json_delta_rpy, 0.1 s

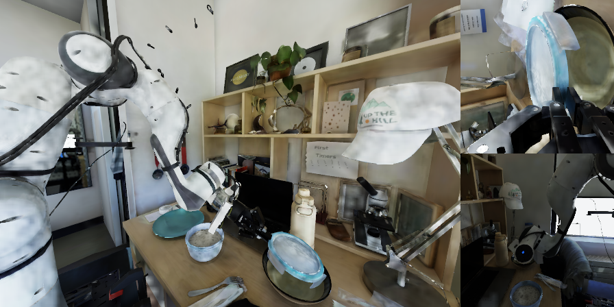R 556 -216 138, 35 -79 -50, -21 46 -87, 12. Camera 165 -481 483, 65 75 -13, 76 -65 0

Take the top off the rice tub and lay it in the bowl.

{"arm": {"position": {"x": -0.4, "y": -0.1, "z": -9.1}, "grip": 0.00}}
